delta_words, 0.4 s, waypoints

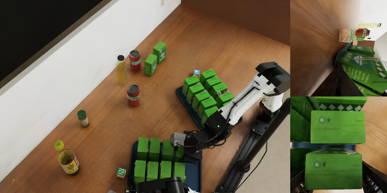R 151 1030 454, -46 88 9, 11 -4 99, 79. L -42 1082 326, 6 46 89, 5 -89 45, 0. Camera 1101, 0 82 58, 100 0 0

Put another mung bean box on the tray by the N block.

R left 10 up 103 away 5 tipnear 3 cw 1 tipleft 6 open 1 L right 10 down 20 near 7 tipnear 5 cw 2 tipright 1
